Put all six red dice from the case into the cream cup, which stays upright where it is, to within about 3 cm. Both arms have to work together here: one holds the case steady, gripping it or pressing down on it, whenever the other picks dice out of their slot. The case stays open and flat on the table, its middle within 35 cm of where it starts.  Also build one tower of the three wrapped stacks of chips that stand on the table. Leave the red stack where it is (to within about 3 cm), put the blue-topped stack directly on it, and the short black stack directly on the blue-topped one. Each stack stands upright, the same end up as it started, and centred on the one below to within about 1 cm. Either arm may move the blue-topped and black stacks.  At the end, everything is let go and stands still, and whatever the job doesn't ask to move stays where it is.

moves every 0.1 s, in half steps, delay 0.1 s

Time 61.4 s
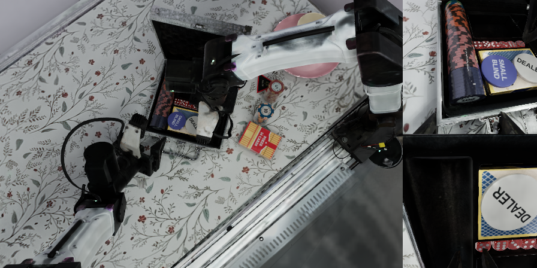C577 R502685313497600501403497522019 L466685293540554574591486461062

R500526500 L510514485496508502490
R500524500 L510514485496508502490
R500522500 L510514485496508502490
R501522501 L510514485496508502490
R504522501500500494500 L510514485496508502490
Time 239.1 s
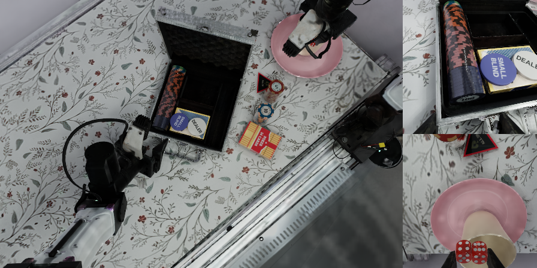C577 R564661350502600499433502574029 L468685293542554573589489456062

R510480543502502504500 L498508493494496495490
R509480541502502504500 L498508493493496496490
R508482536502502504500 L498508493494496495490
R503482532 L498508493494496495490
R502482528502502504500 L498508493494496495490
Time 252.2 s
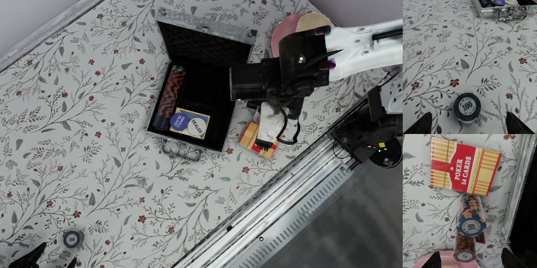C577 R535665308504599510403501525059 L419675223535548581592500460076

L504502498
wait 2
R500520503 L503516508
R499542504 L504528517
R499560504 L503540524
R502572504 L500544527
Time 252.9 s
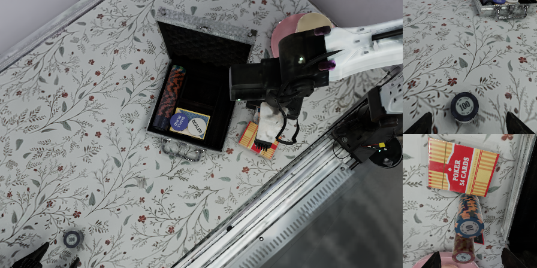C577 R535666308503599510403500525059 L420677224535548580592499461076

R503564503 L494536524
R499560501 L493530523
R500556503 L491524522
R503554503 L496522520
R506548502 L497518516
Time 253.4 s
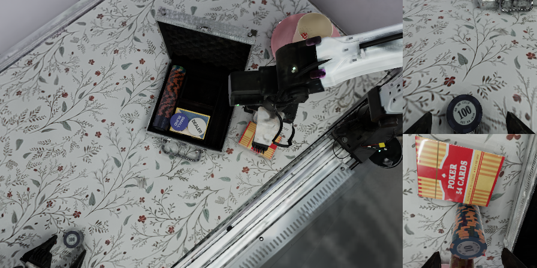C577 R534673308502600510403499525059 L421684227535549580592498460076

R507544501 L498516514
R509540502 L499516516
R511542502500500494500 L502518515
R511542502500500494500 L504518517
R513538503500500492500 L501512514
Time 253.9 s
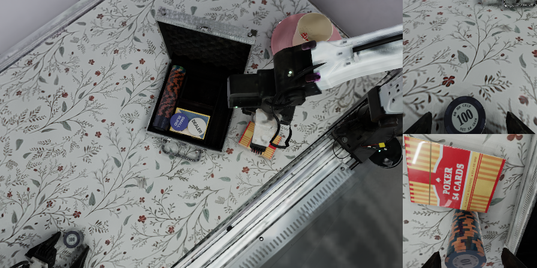C577 R534676308501600510403498525059 L421687228535549580592499461076

R511534502500500492500 L498506511
R513530503500500492500 L496502510
R513528503500500494500 L498502509
R513526503 L499502507
R513526503500500494471 L500502506503502497460
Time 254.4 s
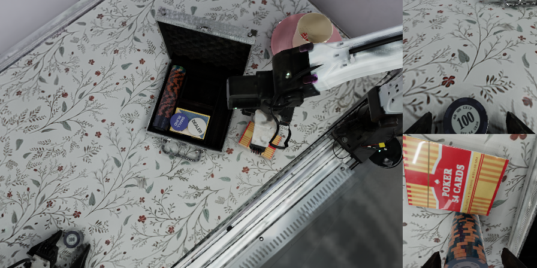C577 R534678308501600510403499525059 L421688229534550580592499461076

R511522502501500493471 L500500506503502497460
R506514502501500496480 L499498507504502498469
R506512502501500496491 L498494506504502501491
R506512502501500496491 L496496504504500501491
R506512502500500497491 L495496503503500503492
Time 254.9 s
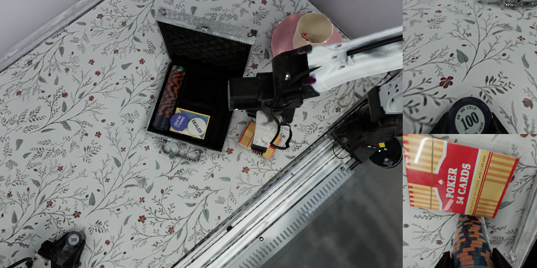C577 R535679308503600510403500525039 L422689230536549580592497461040

R506512502 L495496503
R507512501 L495496503
R507512501 L496496502
R506512502 L496496502
R506512502 L499496501
R506512502 L499496501
R506512502
R506512502
R506512502
R506512502
R506512502
R506512502
R506512502
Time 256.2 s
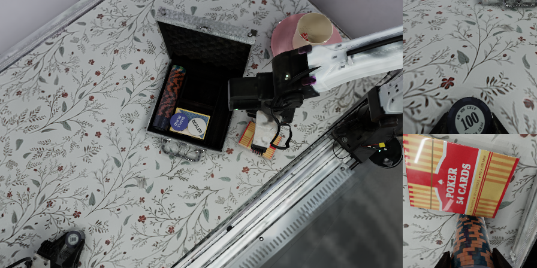C577 R535679308503600510403500525039 L422688230535548580592498461040

R507484501 L500478500
R510458501 L500458500
R511428499 L499434501
R511396499 L503420503
R504370498 L523420510497504495490
R503358497500500506490 L545426519495508488490
R514372505 L566442532494512486490
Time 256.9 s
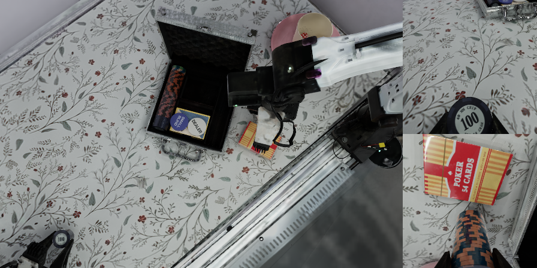C577 R535670308505599510403503525039 L420676232533548581591505460040

R525392514 L572452540494514486490
R532414518 L565464542492512488490
R537434530 L563470543492510488490
R535444536 L558472546493508493490
R531452538500496508490 L552474547494506498490
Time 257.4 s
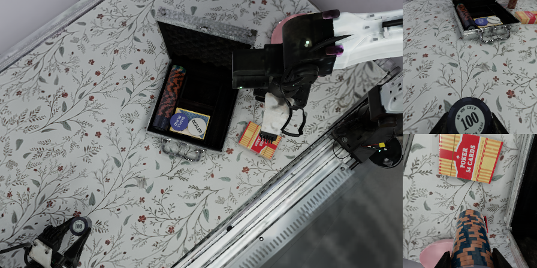C577 R538659312507599509404505526039 L434666240546547575585500448040

R532460542500496508490 L545476546494506500490
R534470541500494506490 L534482543493502502490
R535476539500494503490 L522488538493500505490
R526484531500494503490 L502492531496496507490
R518490524502494504490 L487492523499492510490
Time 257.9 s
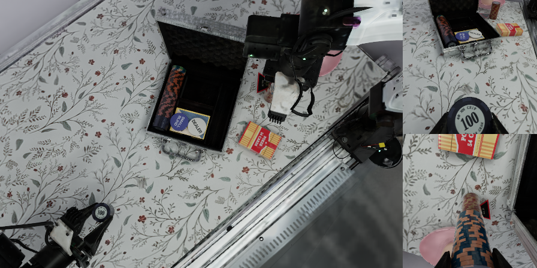C577 R542656320506599509404503528039 L446662246556546569579494439040

R512490513502494504490 L480496517501490511490
R500492508502494507490 L480500514501492511490
R493492505502496510490 L479500511502492513490
R492496503502496510490 L482500511501492514490
R495494503502498507490 L484500509501494511490
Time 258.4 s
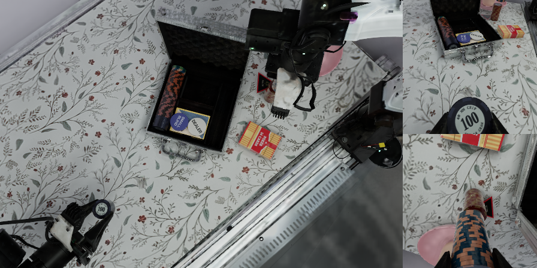C577 R543659323507599508403505525039 L446661248555546570580494441040

R496494502502498507490 L488500508500496508490
R497496500502500507490 L493500505
R499502501502500507490 L497500503
R500498500502500507490
R497492500502500507490
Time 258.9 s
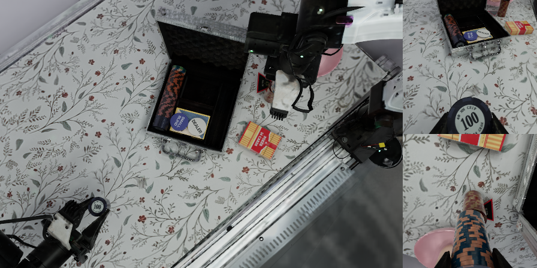C577 R543661323507599508403504525039 L444661249551549571582498443040

R496484502502500507490
R496484502502500507490
R496484502502500507490
R496484502502500507490
R496484502502500507490
R497484500502500507490
R497486500
R497488500
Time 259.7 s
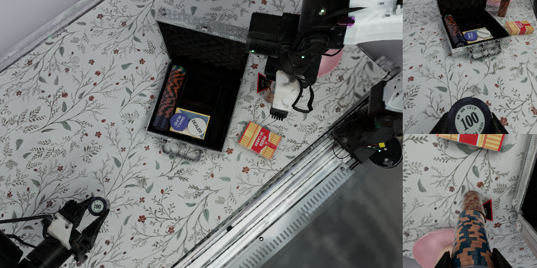C577 R543661323505600509403502525039 L444661249551549571582499443040

R497494500
hold
hold
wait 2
R497502503
R497510503
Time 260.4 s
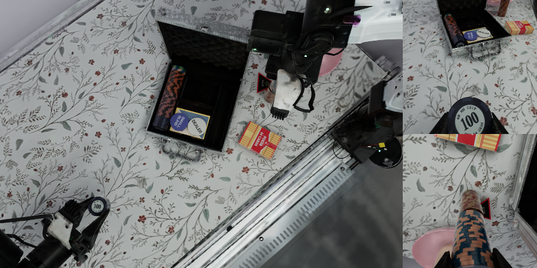C577 R543660323503600509403501525039 L444661249551549571582498443040

R499516504
R499522504
R500522503
R500522503
R504522501498500496519
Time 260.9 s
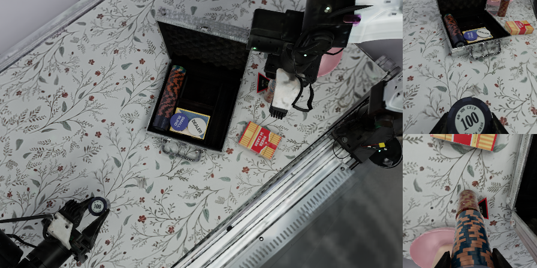C577 R542660323502600509403499525039 L444661249551549571582498443040

R507522501500500494519
R507522501500500494517
R507522501
R508522500
R508518500500500494500
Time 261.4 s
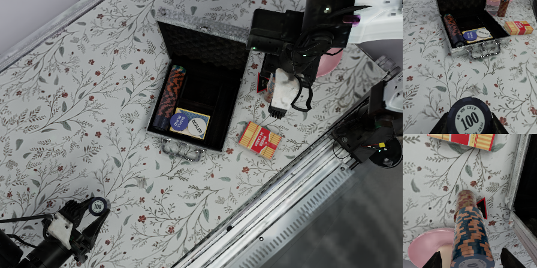C577 R542661324501600510403499525058 L444661249551549571582498443040

R506512500
R503486500 L528496511500498500490
R500462500 L554490521500496500490
R501454499 L558488525501494501490
R499436499 L557490526500486503490
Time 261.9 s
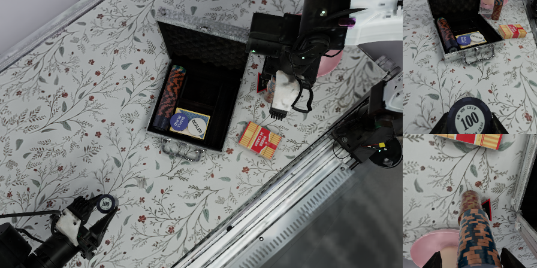C577 R543661324504599509403501525058 L451660250555548568579496439040

R501432499 L547492534499478504490
R507426498 L552496538498476506490
R517436507497508497500 L556492542500476506490
R529446518497516497500 L549488547503472505490
R538456526496524496500 L547486550503468505490
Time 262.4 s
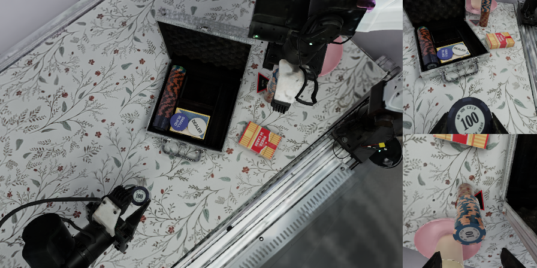C577 R542651325502599510404499527058 L468657255556549566578495438040

R540466530496528499500 L547484553506468505490
R539470532496532504500 L546480557506466505490
R540474533496534507500 L542474564509466505490
R542476532496536507500 L542464570512466505490
R543482527495536506500 L544454574516468503490
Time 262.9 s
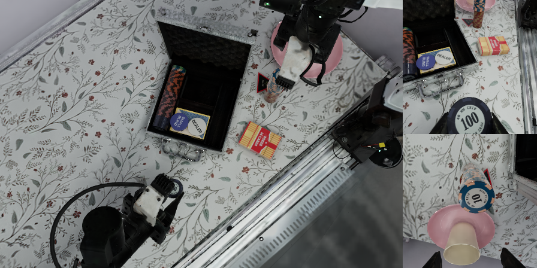C577 R549648334505599509410501543058 L484658259553554565580494441040

R543490524493536505500 L545452572519468503490
R541494523490536505500 L548452572517468502490
R541494523492536506500 L549452571517468502490
R538492520492536506500 L552450571518468500490
R538492520493536507500 L552450571518468500490
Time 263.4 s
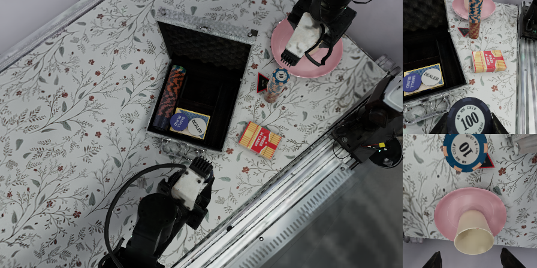C577 R556648343505600506422500562058 L500655266548556568583496444040

R537492522493536507500 L552452568517470499490
R537494522493536507500 L551450569517470499490
R534492525492536509500 L551452566515470498490
R533494524492536509500 L552454565514470499490
R530494524492536509500 L550460561513470501490
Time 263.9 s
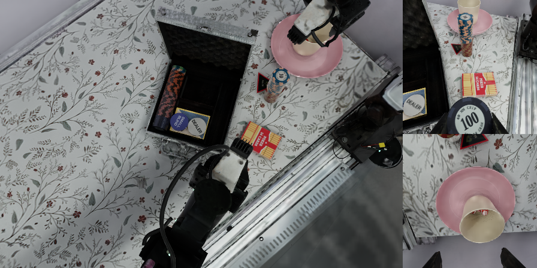C577 R565648350505600504438500578058 L517651274545554571585497448040

R527494527493536507500 L545466570511472499490
R526494528493536507500 L538468577510472501490
R523494531495536509500 L532470585510474501490
R510490522496526510500 L524474591510476501490
R496486510499516510500 L514476590511478502490
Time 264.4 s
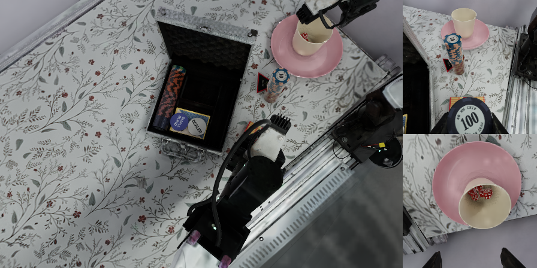C577 R573649357505600499456503590058 L532649285542554573588498452040

R485484502500506508500 L506480586511480502490
R483482501502504510500 L500480575511482502490
R483482501502504510500 L492478566510482501490
R483482501502504510500 L485476559511482502490
R486484501502504507500 L481474555513482501490
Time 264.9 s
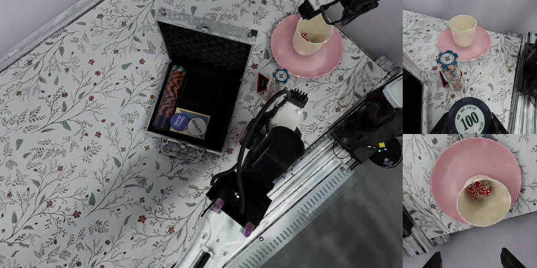C577 R574649357503600499460502591058 L539649296541554574588498453040

R491490498 L478476552513482501490
R496496496 L477476549513482501490
R501500496 L477476547510482501490
R501500496 L477474547511482499490
R503500497 L476474545513484501490
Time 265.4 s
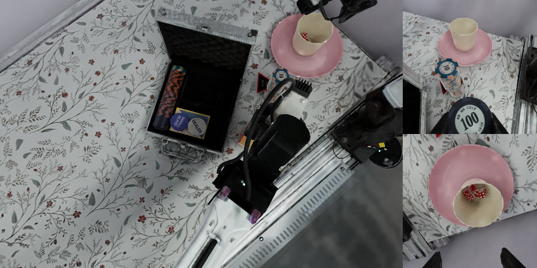C577 R572648358500600500462500592058 L541649300540554574588498453040

L473474543513484501490
L472476537513484501490
L471476533511484499490
L473474530513484501490
L473472530513484501490
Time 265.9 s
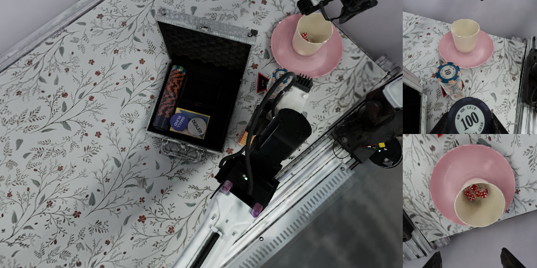C577 R572648358500600499462501592058 L542650302540554574589498454040

L473472530513484501490
L473474527511486499490
L477480523510488501490
L485484516508490500490
L496486507507494498490
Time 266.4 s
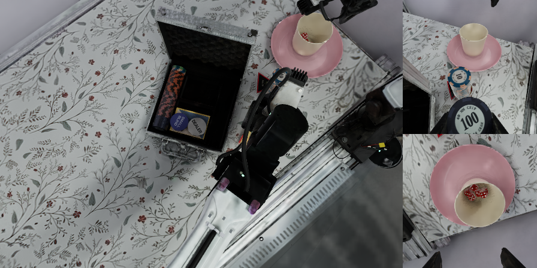C577 R572648358500600499462501592058 L538648305535553577591500458040

L503488503
L507494498
L507498495
L507500495
L505500494
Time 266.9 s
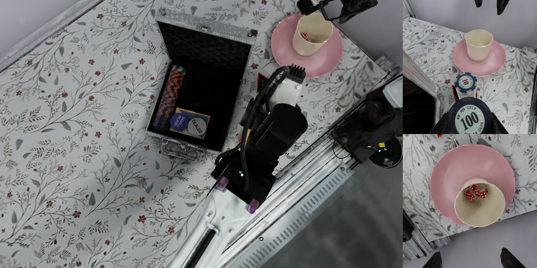C577 R572648358500600499462501592058 L538646307534550580592501461040

L505502494
L504502496
L504502496
L500500497
L507502519
L514504542
L524508564
L522522568495502503490
L507534549492502506490
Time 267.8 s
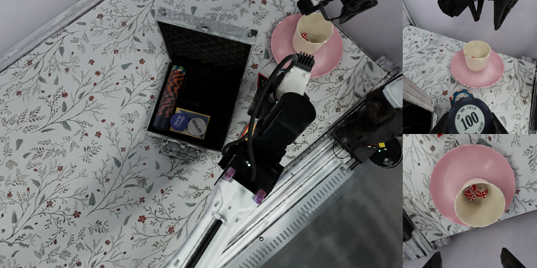C577 R572648358500600499462501592058 L542643313535546582592499461040

L497542540489502509490
L492542533489502509490
L495530530492502506490
L494538519493502505490
L491546508492502506490
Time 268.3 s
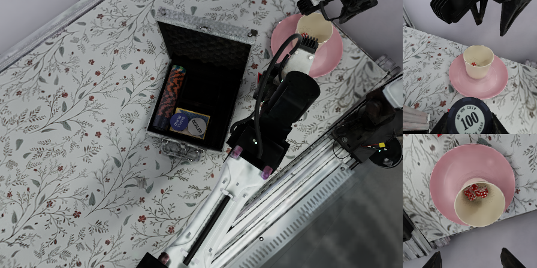C577 R572648358501600499462501592058 L544646321535547581592499461040

L489546503492502506490
L490542502495502506490
L489546503495502506490
L489552503495502506490
L489550503495502506490
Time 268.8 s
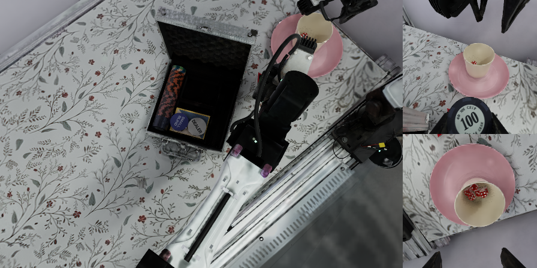C577 R572648358501600499462501592058 L544648321535547581592499461040

L489552503495502506490
L489552503495500506490
L489550503495500506490
L489546503493500505490
L490542502493502505490
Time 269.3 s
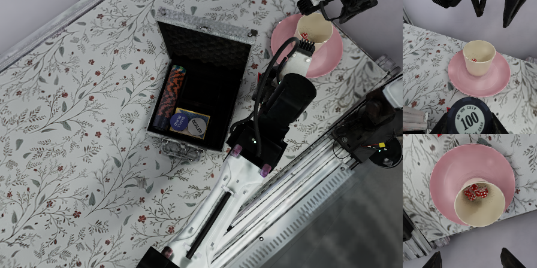C577 R572648358501600499462501592058 L544650321535548581592500460040

L490540502495502503490
L490538502495502503490
L490538502496500504490
L490532502495500506490
L493522502
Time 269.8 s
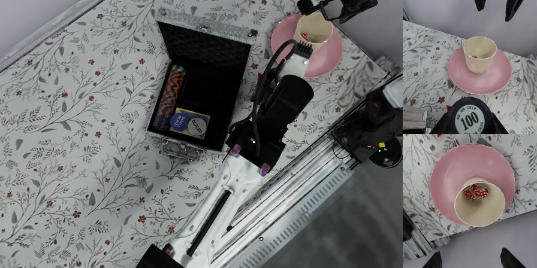C577 R572648358501600499462501592058 L544653321535549580592500460040

L496510502
hold
hold
hold
L499500499500500500522
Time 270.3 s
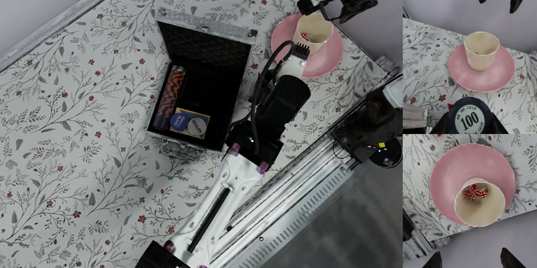C577 R572648358501600499462501592058 L543655322534550580592501460040

L499500499500500500522
L499500499499500499518
hold
hold
hold
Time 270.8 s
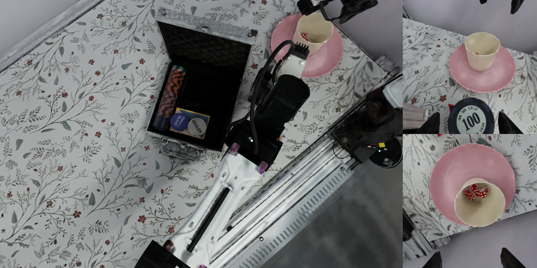C577 R572648358501600499462501592058 L543655322534550580592501460060

L493492483
L487480467
L480464453
L481420449507500495500
L483384444514500491500
L482378439516500488500
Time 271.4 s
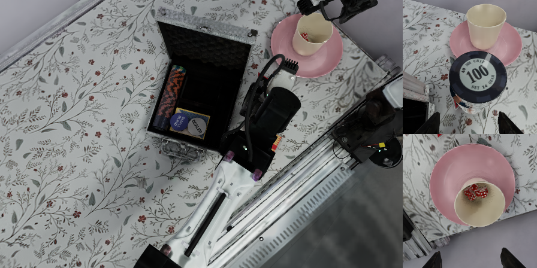C577 R572648358501600499462501592058 L538662315531557576592502460060

L479398428515500489500
L479422428512500492500
L479440433509500492500
L487444446509500492500
L492446455509498492500
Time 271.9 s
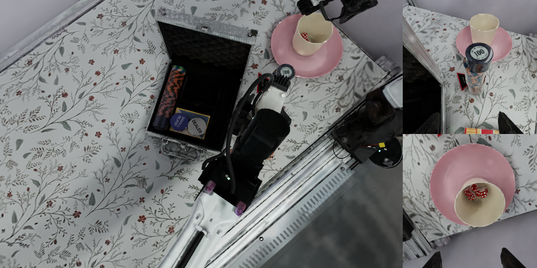C577 R572648358501600499462501592058 L531652303533555577591502460060

L495446463509498492500
L498448469509498492500
L497452473509498492500
L497454476508498494500
L499456477508498494500
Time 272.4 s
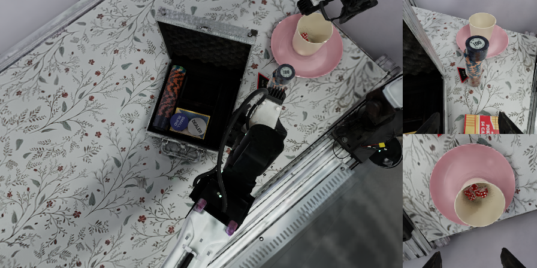C577 R572648358501600499462501592058 L529650297534554577591501459060

L499456477508498494500
L500458476508498494500
L502458480508498494500
L505460486508496494500
L507460493508496494500
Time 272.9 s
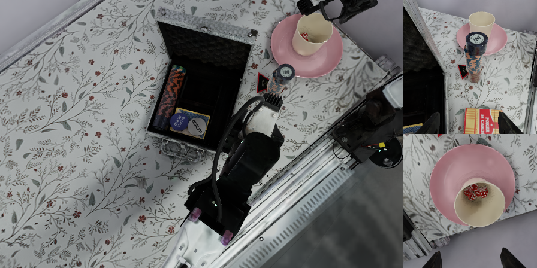C577 R572648358501600499462501592058 L527649294534554577591501459060

L505464494508496494500
L505464494507498495500
L505464494507498495500
L505466494507498495500
L504474496504498496500
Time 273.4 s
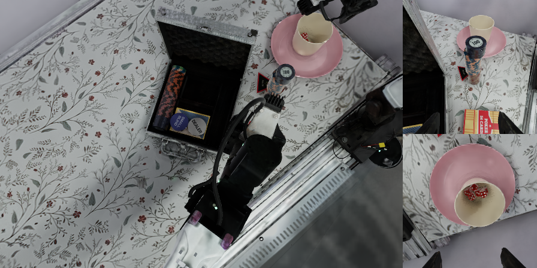C577 R572648358501600499462501592058 L528647293534552578591501459060

L501488499
hold
L499506501
L499506501
L499506501
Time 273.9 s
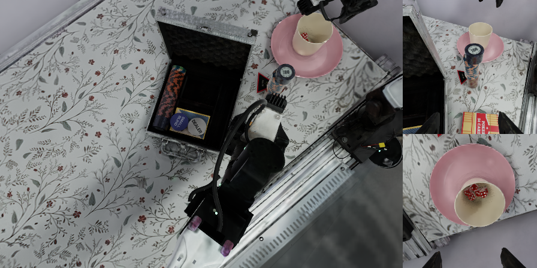C577 R572648358501600499462501592058 L528643293534550580592500460060

L500506503
L501504501
L501504501
L501504501
L501504501
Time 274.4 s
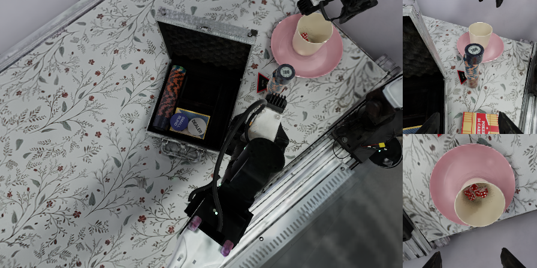C577 R572648358501600499462501592058 L528643293534550580592500460060

L503504500
L503504500
L501504501
L501504501
L501504501
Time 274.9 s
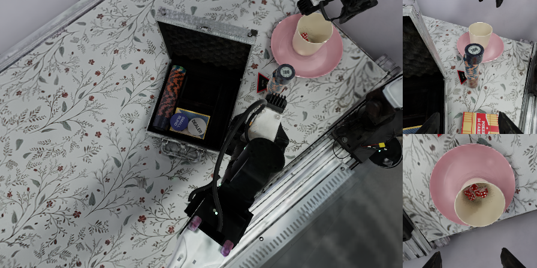C577 R572648358501600499462501592058 L528643293534550580592500460060

L503504500
L501504501
done
